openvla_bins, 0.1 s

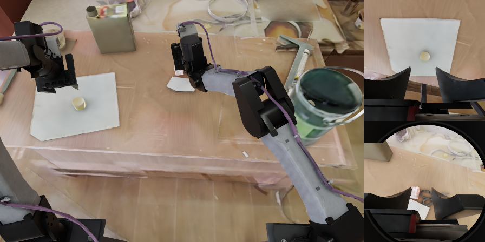R 15 -250 903, -18 -63 75, 97 -23 4, 60. L -397 -115 793, -9 3 100, 98 -19 10, 72. Camera 759, -1 -49 -87

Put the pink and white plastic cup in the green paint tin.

127 127 129 129 128 128 177 128 128 128 128 128 128 212
